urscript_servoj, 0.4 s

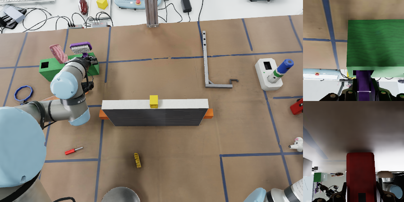R joints 38 -42 76 -59 -62 13, 491 -585 58, -12 92 -38, -99 -13 1, 43. L joints -86 -126 -112 23 92 179, 738 305 116, 79 9 -61, -11 99 1, 24. Camera 203 -18 813, 41 4 -91, -2 -100 -6
servoj([0.6566, -0.7377, 1.3246, -1.0350, -1.0837, 0.2249]) # right
rq_move(130) # right
servoj([-1.4981, -2.2062, -1.9629, 0.3934, 1.6032, 3.1191]) # left
rq_move(186) # left

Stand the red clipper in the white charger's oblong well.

servoj([0.6573, -0.7699, 1.3146, -0.9909, -1.0830, 0.2252]) # right
rq_move(246) # right
servoj([-1.4933, -2.0981, -2.0688, 0.3894, 1.5938, 3.1205]) # left
rq_move(135) # left
